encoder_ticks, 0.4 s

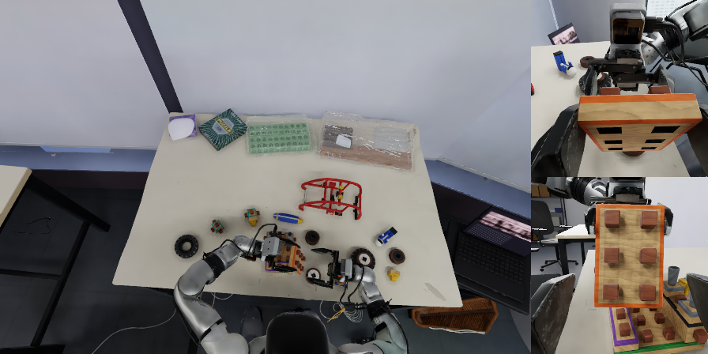R joints -21 -47 30 12 62 -25 70, 248 -74 136, 15 97 18, 99 -16 1, 80. L joints -82 60 -91 4 -80 -18 -53, 258 -20 169, -16 -97 -18, -99 16 1, 63. Camera 71 60 1021, 48 2 -88, 4 -100 0
1809,1510,2391,2189,2752,1765,2840,80,1119,2728,1013,2088,1137,1848,1445,63

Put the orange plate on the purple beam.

1793,1534,2416,2164,2738,1785,2786,81,1119,2728,1013,2088,1137,1848,1445,50
